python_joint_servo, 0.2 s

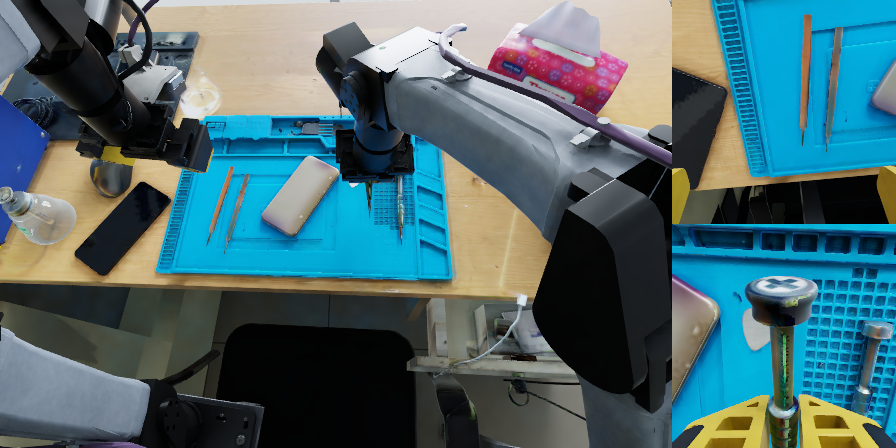R joints 39 130 111 -61 1 30, 381 42 61, 15 9 -98, 15 -99 -7, 9. L joints 11 100 88 -75 1 12, 325 314 149, 7 0 -100, -2 -100 0, 93. Camera 79 17 552, 40 12 -91, 13 -99 -7
right.servo_j([0.674, 2.265, 1.938, -1.062, 0.022, 0.522])
right.gripper.move(0.009)
left.servo_j([0.184, 1.738, 1.540, -1.310, 0.011, 0.206])
left.gripper.move(0.093)

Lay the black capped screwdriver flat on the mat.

right.servo_j([0.672, 2.409, 2.104, -1.352, -0.048, 0.568])
right.gripper.move(0.000)
